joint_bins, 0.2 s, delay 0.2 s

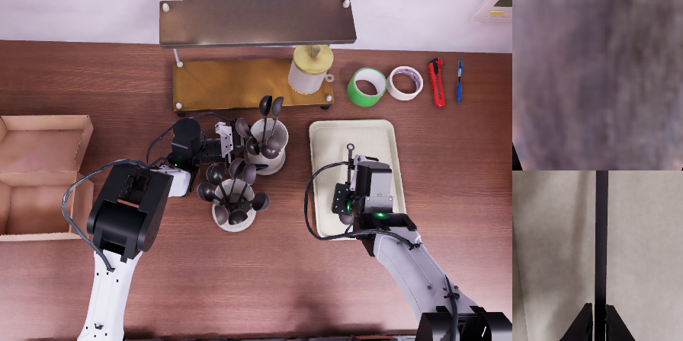R joints 0 91 41 -11 5 7, 349 -260 50, 49 -8 -87, -15 -99 1, 11. L joints -18 149 78 61 67 9, 451 -55 49, 9 -99 -6, -100 -9 0, 84. Camera 150 2 864, 29 -5 -96, -1 -100 5

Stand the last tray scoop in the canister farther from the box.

128 128 128 129 128 128 0 128 128 128 128 128 128 190
